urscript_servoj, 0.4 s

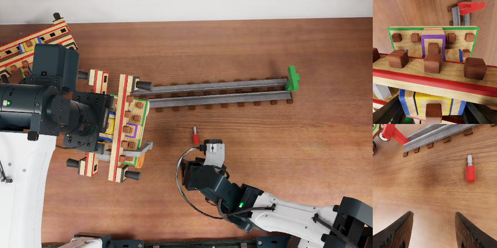R joints 58 84 24 20 19 54, 229 19 84, 66 45 -61, 12 -85 -50, 48. L joints -6 81 96 -91 12 -84, 255 190 304, 23 -24 -94, 94 -20 28, 64. Camera 31 29 898, 35 0 -94, -3 -100 -1
servoj([1.0134, 1.4675, 0.4252, 0.3459, 0.3304, 0.9361]) # right
rq_move(124) # right
servoj([-0.1008, 1.4063, 1.6824, -1.5808, 0.2058, -1.4584]) # left
rq_move(83) # left

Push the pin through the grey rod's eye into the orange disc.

servoj([1.1222, 1.8222, 0.5151, 0.4481, 0.8444, 0.7163]) # right
rq_move(123) # right
servoj([-0.0746, 1.4481, 1.6400, -1.5470, 0.1767, -1.2815]) # left
rq_move(193) # left
